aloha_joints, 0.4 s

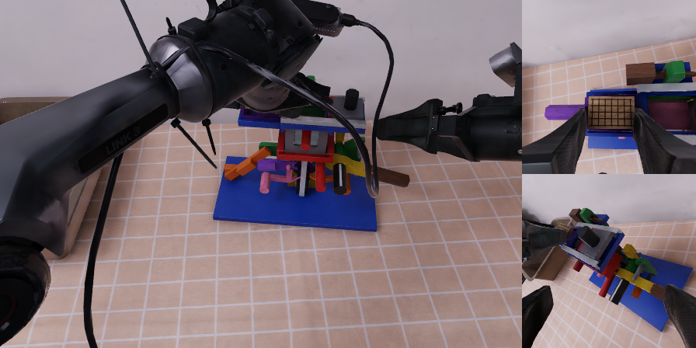R joints -3 95 -56 83 49 -75, 405 -154 191, 51 73 -45, 45 -68 -58, 99. L joints -40 119 -112 29 59 -40, 464 22 203, 64 3 -77, -13 -98 -14, 43. Camera 14 18 543, 68 2 -73, -1 -100 -3
[-0.695, 2.075, -1.952, 0.514, 1.030, -0.704, 0.43, -0.044, 1.666, -0.984, 1.456, 0.862, -1.308, 0.99]

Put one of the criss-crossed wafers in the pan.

[-0.695, 2.075, -1.952, 0.515, 1.028, -0.706, 0.58, -0.044, 1.666, -0.984, 1.456, 0.862, -1.308, 1.00]
